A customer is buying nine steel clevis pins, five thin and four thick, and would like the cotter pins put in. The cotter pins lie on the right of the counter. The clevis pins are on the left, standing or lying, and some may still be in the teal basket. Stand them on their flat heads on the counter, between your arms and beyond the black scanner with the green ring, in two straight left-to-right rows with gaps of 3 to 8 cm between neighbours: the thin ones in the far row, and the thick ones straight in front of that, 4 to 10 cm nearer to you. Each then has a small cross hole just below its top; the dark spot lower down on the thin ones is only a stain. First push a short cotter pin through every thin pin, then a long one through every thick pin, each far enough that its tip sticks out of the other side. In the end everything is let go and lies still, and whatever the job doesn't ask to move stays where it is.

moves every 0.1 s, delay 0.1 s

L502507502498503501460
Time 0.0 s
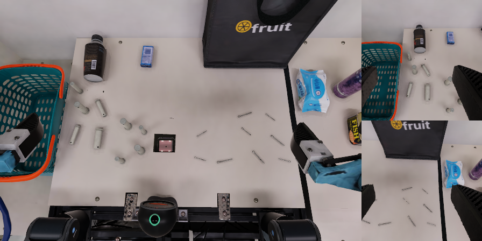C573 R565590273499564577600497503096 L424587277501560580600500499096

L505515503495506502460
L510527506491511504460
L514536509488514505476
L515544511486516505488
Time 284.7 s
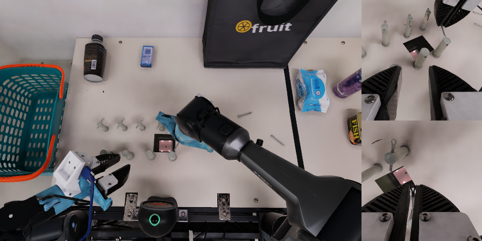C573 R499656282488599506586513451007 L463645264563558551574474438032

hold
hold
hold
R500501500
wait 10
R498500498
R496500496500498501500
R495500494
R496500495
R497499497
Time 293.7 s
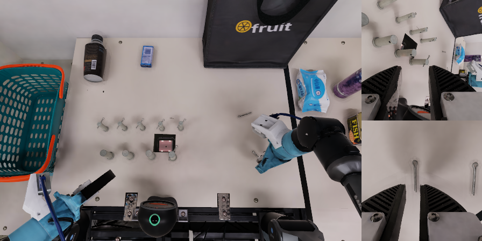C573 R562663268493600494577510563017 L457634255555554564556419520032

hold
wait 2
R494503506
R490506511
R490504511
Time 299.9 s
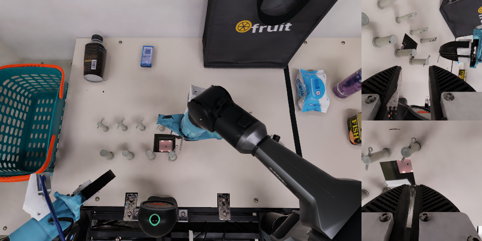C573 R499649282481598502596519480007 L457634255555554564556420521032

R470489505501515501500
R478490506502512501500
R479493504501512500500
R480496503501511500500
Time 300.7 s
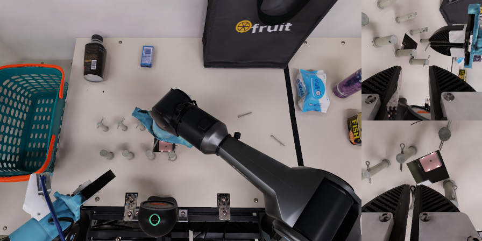C573 R484650283482598505587518455007 L457634255555554564556420521032

R496503504501502499500
R496500505
R497499506
R497499507503500501500
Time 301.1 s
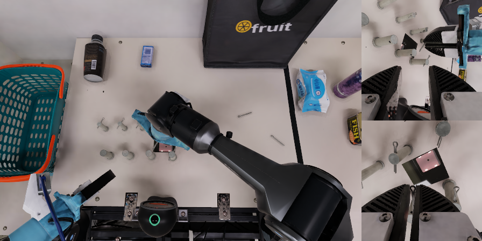C573 R484654282484599503587515452007 L457634255555554564556420521032

R497500506504500501500
R499500505503500501500
R500499504
R501497504
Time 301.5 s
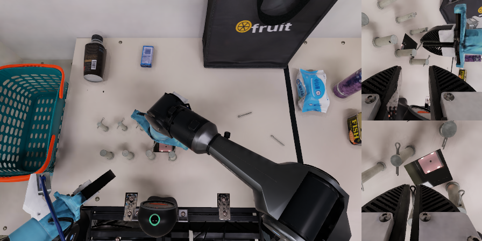C573 R483656283484599504586516453007 L457634255555554564556420521032

R501496504
R501495504
R501495504
R501495503
R500496503
R500496502
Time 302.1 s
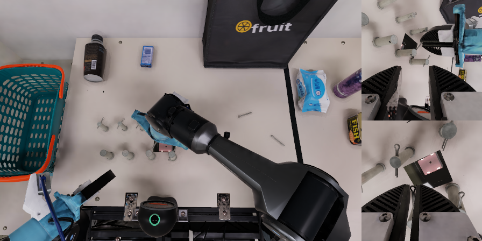C573 R483656283484599505587516453007 L457634255555554564556420521032

R499496502
R499496501
R499497501
R499498501
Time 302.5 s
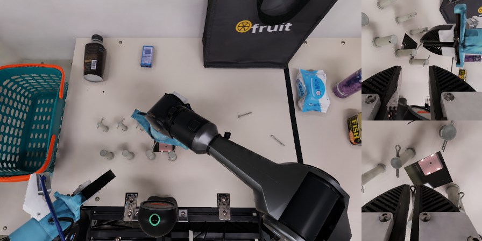C573 R483656284484599506587517453007 L457634255555554564556420521032

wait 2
R498500500
R498501500
R498501499
R498502498
R498502498
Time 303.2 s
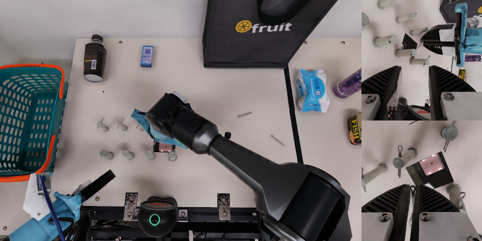C573 R483655284483598506587518453007 L457634255555554564556420521032

R498502497
R499502497
R499502498
R500502499
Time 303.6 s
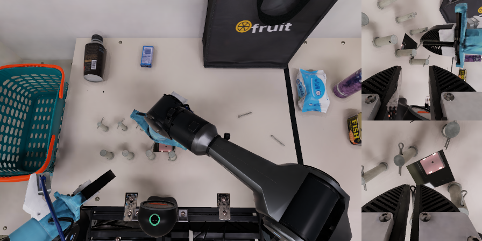C573 R482655283483598506586518453007 L457634255555554564556420521032

R500502499
R500502499
R500502499
R500502499
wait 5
R501502500
R501504499
R501503499
R502503499
R502503498
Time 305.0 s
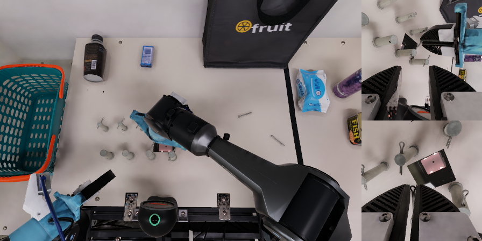C573 R482655283483598507586518453007 L457634255555554564556420521032

R502502498
R501502498
hold
hold
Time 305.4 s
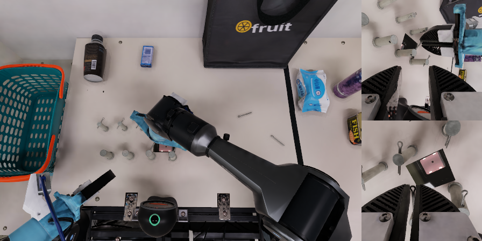C573 R482656283483598506586518453007 L457634255555554564556420521032

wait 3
R499500498
R497500495500498500500
R495500494
R496500495
R498499498
hold
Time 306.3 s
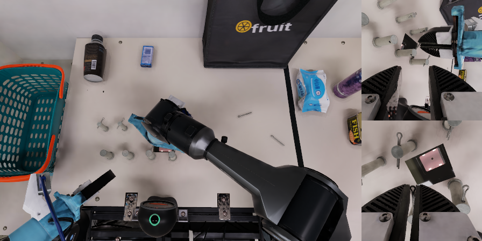C573 R481656281483598506587517454007 L457634255555554564556420521032

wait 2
R498500498
R497500495
R495500492
R495500491
R496500494
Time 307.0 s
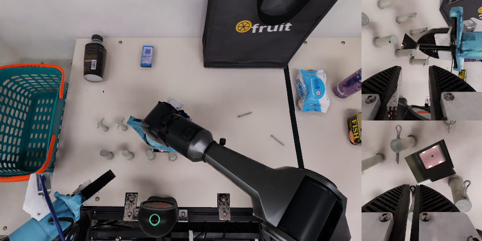C573 R480656279484598506587517455007 L457634255555554564556420521032

R496499495
R496499494
R496499494
R497499494
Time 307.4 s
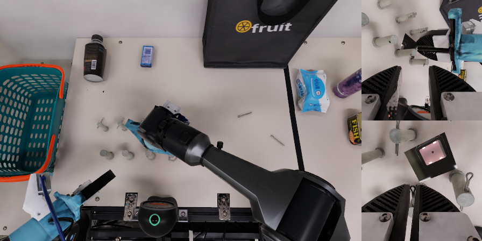C573 R479657277484598506587517455007 L457634255555554564556420521032

R497499495
R498499497
R499499498
hold
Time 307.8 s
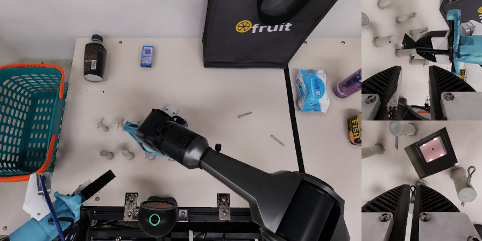C573 R478657276484598506587517454007 L457634255555554564556420521032

hold
hold
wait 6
R500499500500500500512
R500499500500500500512
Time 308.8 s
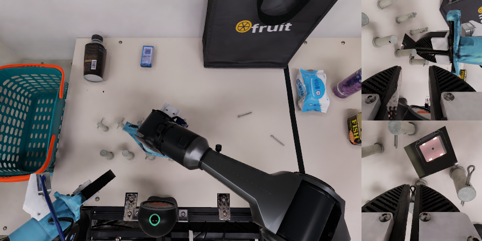C573 R478657276484598506587517454009 L457634255555554564556420521032

R500499500500500500508
hold
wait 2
R505490504 L497507504500501504500
R510481509 L494515508501502508500
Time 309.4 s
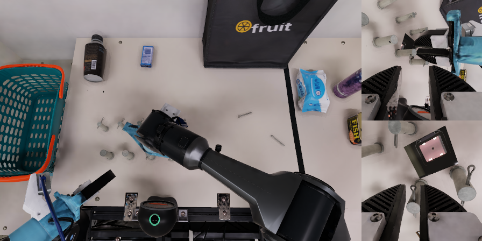C573 R478656276484598506587517455018 L457634255555554564556420520032

R522477512501495500500 L492519511501502510500
R533477515501491500500 L492519512501502511500
R530485511500491499500 L494513509501501508500
R534494507499488498500 L495510507501501506500
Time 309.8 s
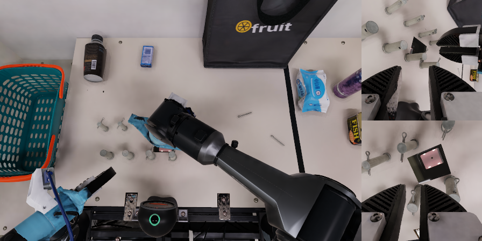C573 R484649281482598509589520460018 L455639257551559563564425518032

R539500504498486497500 L496508506501501506500
R535502502498487498500 L497507505501501505500
R536503502499486498500 L498504503501501503500
R538504501499485498500 L499503502
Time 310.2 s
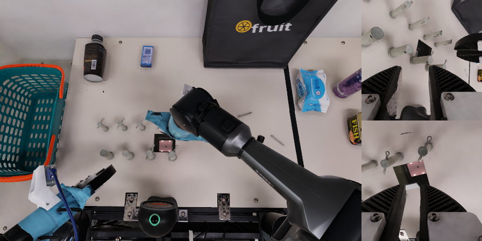C573 R495648283483598506594518472018 L454641259549560563568428516032

R532504500499487498500 L499502502
R534504501500486498500 L499501502
R537505501500485498500
R532505500499487498500
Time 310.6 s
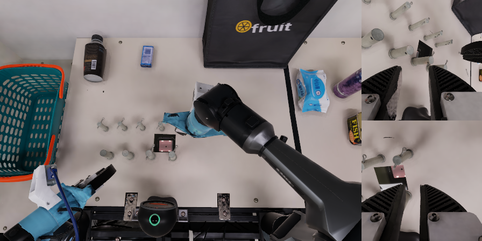C573 R506649284484599504598517487018 L454642259548560564569429515032

R534505500500486498500
R537505499500485498500
R531505499500487499500
R533505499500487499500
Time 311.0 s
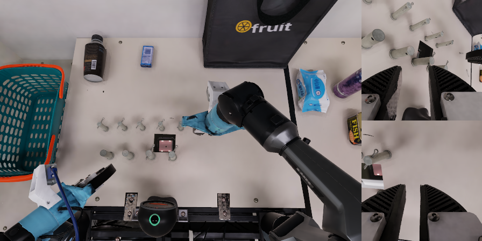C573 R518650285485599503599515502018 L454642259548560564569429516032

R536505499500486499500
R531504499500488499500
R533505499501486498500
R536505498501485498500
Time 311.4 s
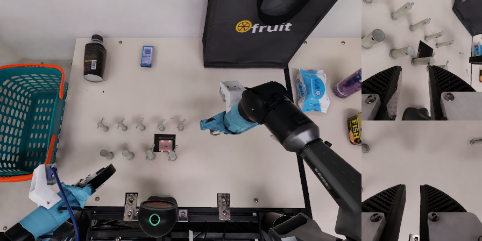C573 R529651286486599503598513516018 L454642259548561564569429516032

R531504498500487498500
R533504498501486498500
R537505498501485497500
R532505497500487498500
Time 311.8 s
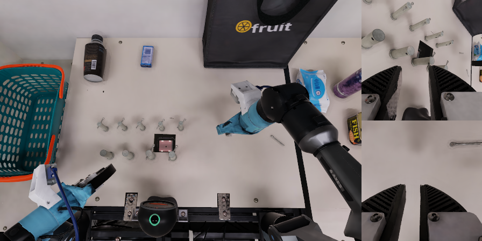C573 R540652286488599503595511531018 L454642259548561564569429516032

R534505497500486497500
R538505496501485496500
R532504496501487497500
R535504496500486497500
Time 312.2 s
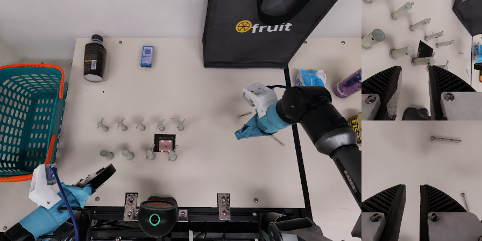C573 R551653286489599503589508544018 L454642259548561564569429516032

R538505496500485496500
R533504496500487497500
R534506494499486497500
R537506494498485497500
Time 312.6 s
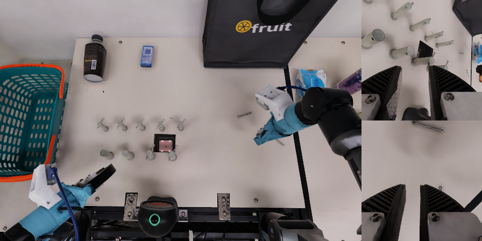C573 R562654285492600503582505557018 L454642259548561564569429516032

R530505495498488497500
R527508494497488498500
R524510494496489499500
R522511493495490499500
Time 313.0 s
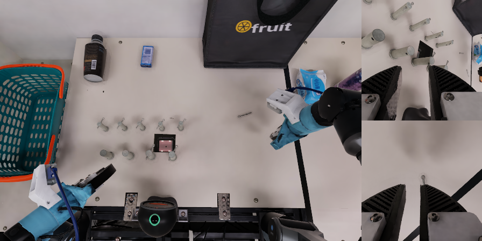C573 R572655285494600503574502567018 L454642259548561564569429516032

R518513493494492500500
R513514494494494501500
R510513495494496501500
R508512496495496501500
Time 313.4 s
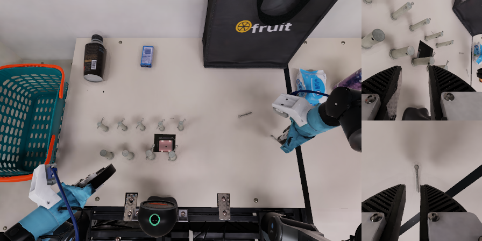C573 R577658283494600498568505573018 L454642259548561564569429516032

R507509497496497501500
R505509499498498501500
R503509500
R502511500
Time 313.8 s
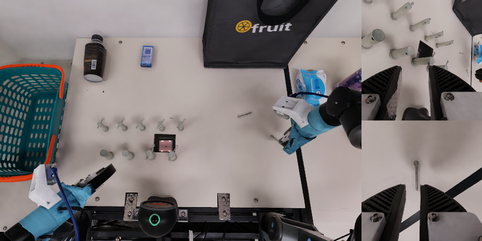C573 R579661282494600495566508575018 L454642259548561564569429516032

R502512499
R502510498
R501507498
R501505498
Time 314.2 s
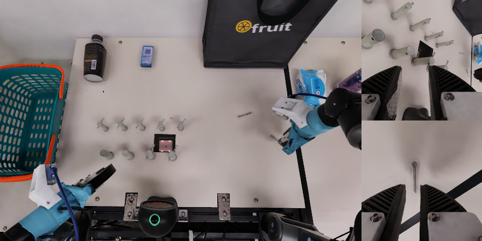C573 R579662282494600495566508575018 L454642259548561564569429516032

R500505498
R500505498
R501505498
R501504498
R500502499
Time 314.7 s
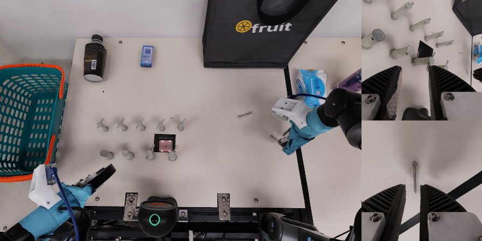C573 R579663282494600494566508575018 L454642259548561564569429516032

hold
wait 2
R494503505
R488506509
R489505509
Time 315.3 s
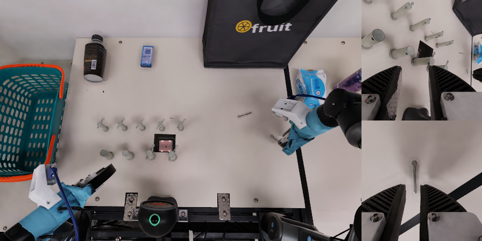C573 R579664282494600493565509575018 L454642259548561564569429516032

R489505510500501500500
R490506511
R491506512
R493503511
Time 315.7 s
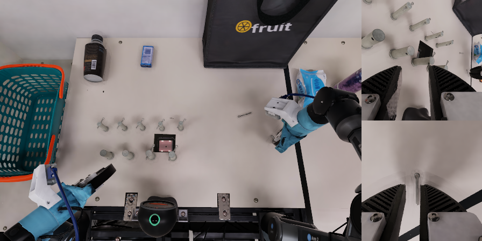C573 R576667283494599491565511575018 L454642259548561564569429516032

R496503508
R497504507
R497505506
R497504504
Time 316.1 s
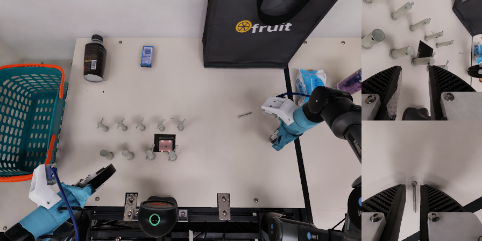C573 R575669285494600492565510575018 L454642259548561564569429516032

R497502502
R497501501
R497500500
R497500500
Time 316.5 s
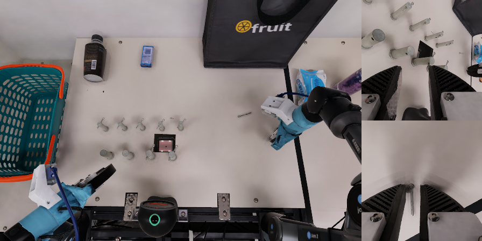C573 R575670286494600493565509575018 L454642259548561564569429516032

R497500500
R497503500499501501500
R498505498497500501500
R499505498
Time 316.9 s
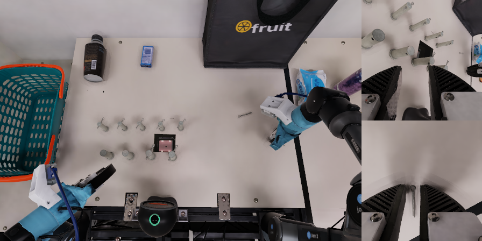C573 R575670286494600492566510575018 L454642259548561564569429516032

R500503499
R500503500
R500503500
R500503500
R500503499
R500503499
R500503499
R500503499
R500503499499500500489
R500503499499500500489
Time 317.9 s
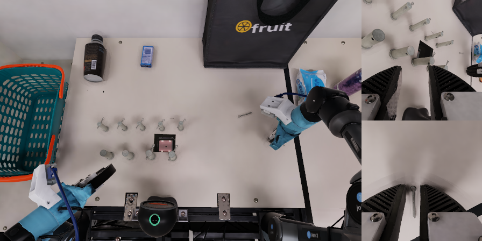C573 R575671286494599492566510575015 L454642259548561564569429516032

R500503499499500500494
R500503499
R500503499
R500503499
R499492499
R498481498
R485472501500505500500
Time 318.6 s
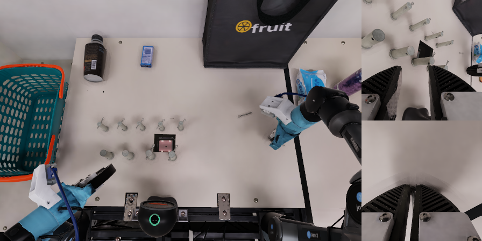C573 R574670286493599491566511575007 L454642259548561564569429516032

R474466503502510500500
R464470504503514501500
R459477504502516502500
R463483504502514502500
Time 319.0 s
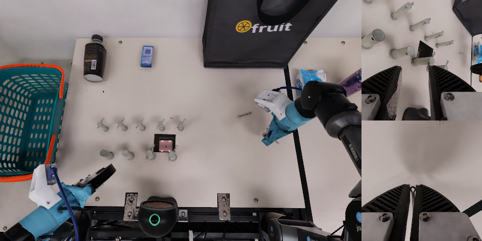C573 R566663287493600494573509568007 L454642259548561564569429516032

R463486503501514502500
R461486503501515502500
R464487503501513502500
R463487503500514502500
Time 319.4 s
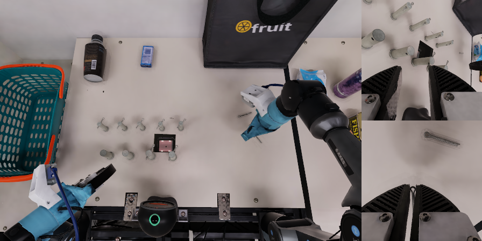C573 R553660288491600496583510556007 L454642259548561564569429516032

R461487502500515503500
R465488502500514503500
R463489501499514503500
R460489501499514502500
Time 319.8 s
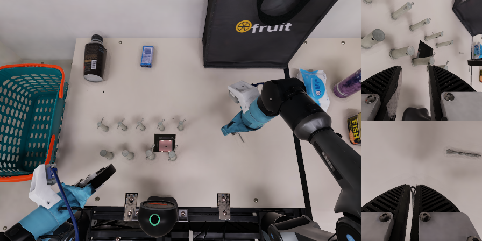C573 R540657288488599498590511542007 L454642259548561564569429516032

R464490501499513502500
R463490499498514502500
R461490499498515502500
R465491499498514502500
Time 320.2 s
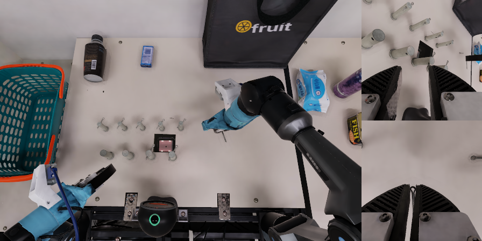C573 R528655289486599499595513528007 L454642259548561564569429516032

R463491499498514502500
R462490498499514502500
R466490499499513502500
R464490498499514502500
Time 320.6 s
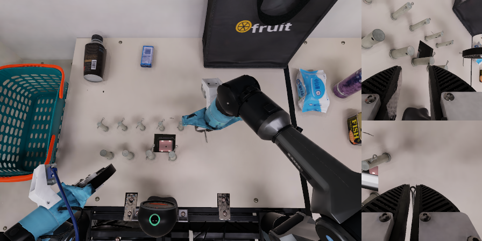C573 R515653288484599500598516513007 L454642259548561564569429516032

R462489499499514502500
R466490499499514502500
R465490498500514502500
R464490498500515502500
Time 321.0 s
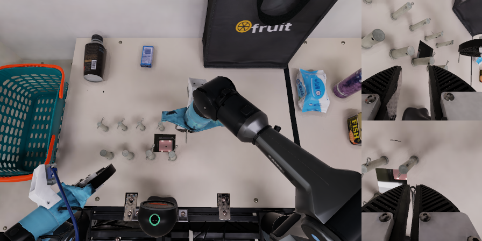C573 R502651288481598502598519497007 L454642259548561564569429516032

R468490499500513502500
R467490499500514502500
R465490499500515502500
R470491500501514501500
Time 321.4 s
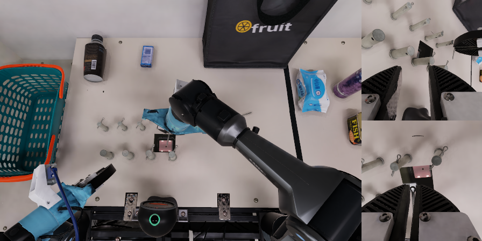C573 R489649286479598504596522481007 L454642259548561564569429516032

R467492498501514502500
R465492498501515502500
R472493499501513501500
R473496499501513501500
